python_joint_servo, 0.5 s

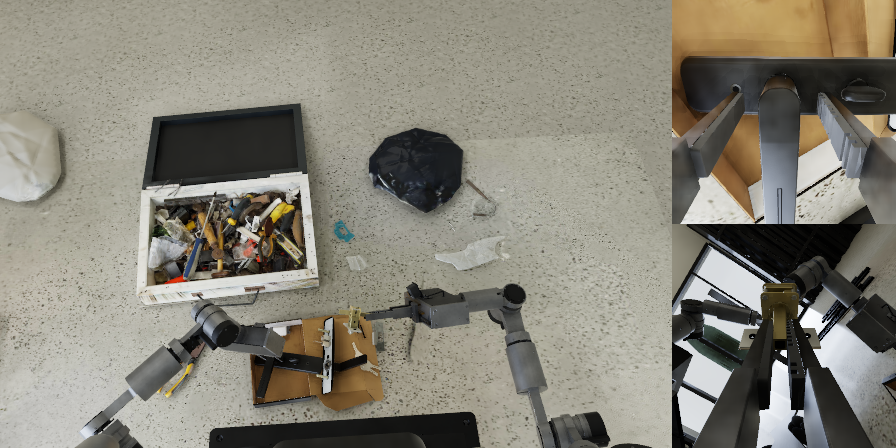R joints 122 -81 -100 -53 109 95 -37, 356 -67 366, -13 98 12, 51 17 -84, 7. L joints -108 -80 141 -85 -38 78 -30, 362 163 62, -9 -35 -93, -25 -90 36, 45. Camera 15 8 1428, 46 -1 -89, -5 -100 -1
right.servo_j([2.137, -1.418, -1.737, -0.924, 1.904, 1.666, -0.643])
right.gripper.move(0.007)
left.servo_j([-1.884, -1.402, 2.458, -1.480, -0.658, 1.356, -0.527])
left.gripper.move(0.045)

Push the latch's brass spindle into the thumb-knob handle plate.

right.gripper.move(0.000)
left.servo_j([-1.878, -1.417, 2.462, -1.445, -0.648, 1.332, -0.512])
left.gripper.move(0.000)
